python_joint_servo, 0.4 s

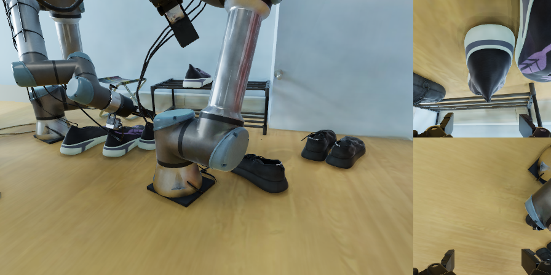R joints -90 -114 95 -52 -67 -132, -214 -621 420, 31 -38 -87, 78 62 0, 88. L joints -24 -77 118 -93 -38 -135, 165 -90 137, 87 4 -49, -4 100 0, 88. Camera -482 -831 426, 76 53 -38, 57 -82 -1
right.servo_j([-1.569, -1.986, 1.659, -0.907, -1.177, -2.307])
right.gripper.move(0.088)
left.servo_j([-0.416, -1.348, 2.060, -1.617, -0.668, -2.353])
left.gripper.move(0.088)

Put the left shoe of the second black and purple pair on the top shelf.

left.servo_j([-0.454, -1.359, 2.088, -1.632, -0.693, -2.365])
